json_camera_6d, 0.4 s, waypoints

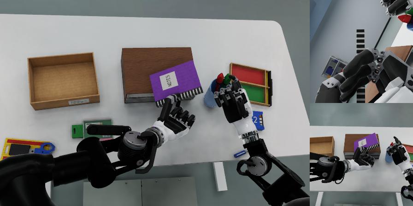R 215 -63 766, -11 -77 -62, -4 -62 78, 29, tips -45 122 184, -47 172 203, -49 123 148, -68 130 138, -87 137 128. L 69 -20 804, 20 -93 32, 31 36 88, 12, tips 36 116 189, 39 167 199, 43 125 148, 65 130 140, 85 134 133. Camera 911, 17 -35 -92
{"right": {"position": [0.215, -0.063, 0.766], "rotation": [0.993, -0.115, -0.039, -0.041, -0.621, 0.782], "gripper": 0.029, "thumb": [-0.045, 0.122, 0.184], "index": [-0.047, 0.172, 0.203], "middle": [-0.049, 0.123, 0.148], "ring": [-0.068, 0.130, 0.138], "little": [-0.087, 0.137, 0.128]}, "left": {"position": [0.069, -0.020, 0.804], "rotation": [0.932, 0.077, -0.355, 0.306, 0.364, 0.880], "gripper": 0.012, "thumb": [0.036, 0.116, 0.189], "index": [0.039, 0.167, 0.199], "middle": [0.043, 0.125, 0.148], "ring": [0.065, 0.130, 0.140], "little": [0.085, 0.134, 0.133]}}

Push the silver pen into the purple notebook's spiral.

{"right": {"position": [0.143, -0.039, 0.783], "rotation": [0.993, -0.117, -0.034, -0.046, -0.619, 0.784], "gripper": 0.034, "thumb": [-0.045, 0.123, 0.184], "index": [-0.047, 0.172, 0.203], "middle": [-0.049, 0.123, 0.148], "ring": [-0.068, 0.130, 0.138], "little": [-0.087, 0.137, 0.128]}, "left": {"position": [0.069, -0.020, 0.804], "rotation": [0.932, 0.077, -0.354, 0.305, 0.363, 0.880], "gripper": 0.000, "thumb": [0.036, 0.116, 0.189], "index": [0.039, 0.167, 0.199], "middle": [0.043, 0.125, 0.148], "ring": [0.065, 0.130, 0.140], "little": [0.085, 0.134, 0.133]}}
